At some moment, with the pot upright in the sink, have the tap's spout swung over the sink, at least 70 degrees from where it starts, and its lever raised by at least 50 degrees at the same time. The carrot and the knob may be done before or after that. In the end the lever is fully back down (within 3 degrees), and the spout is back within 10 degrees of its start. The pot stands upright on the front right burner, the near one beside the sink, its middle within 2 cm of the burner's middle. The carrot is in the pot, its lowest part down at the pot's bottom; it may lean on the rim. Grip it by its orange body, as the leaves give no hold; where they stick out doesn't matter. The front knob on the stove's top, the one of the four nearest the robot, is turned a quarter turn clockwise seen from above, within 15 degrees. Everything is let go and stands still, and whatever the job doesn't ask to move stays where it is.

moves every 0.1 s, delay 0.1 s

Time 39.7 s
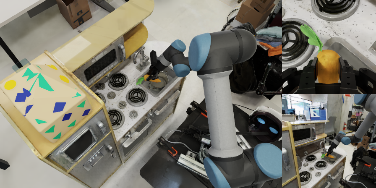C559 R515774446445583491498510600029

R526508516501498503490
R514506508
R506505503
R503505500
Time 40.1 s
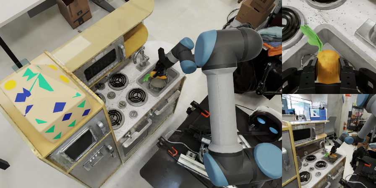C559 R521775450443581491496508600029

R501505499
R501505499
R500504499
R500502499
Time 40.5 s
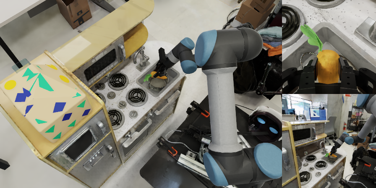C559 R522776450443581491496509600029

hold
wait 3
R500505500
R499511500
R499513500
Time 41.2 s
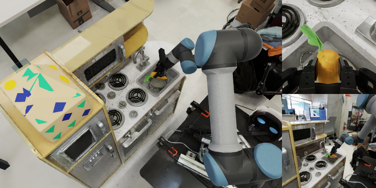C559 R522777450443581490496509600029

R499517500
R499520501
R499519501
R499520501
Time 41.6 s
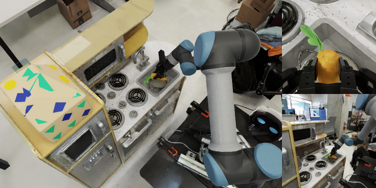C559 R522781450443581490496509600029

R499521501
R499519500
R499520500
R498521500
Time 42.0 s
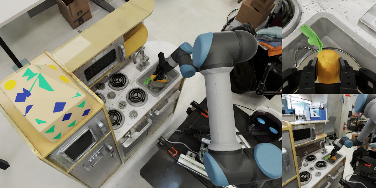C559 R522786450443581490496509600029

R498519500
R498517501
R498515501
R499511501
